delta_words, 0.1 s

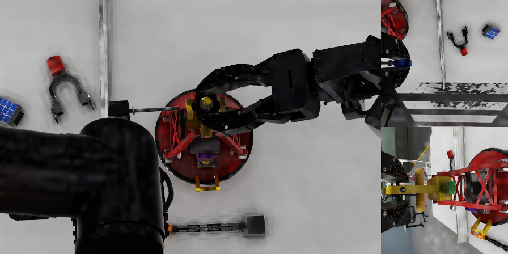R 24 826 248, -88 48 -6, 5 -3 -100, 30. L -99 821 233, -10 70 71, -1 -71 70, 11. Camera 1071, 0 97 25, 100 0 0

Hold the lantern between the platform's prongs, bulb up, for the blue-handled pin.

R right 1 away 1 tipaway 0 close 30 L tipaway 0 close 11
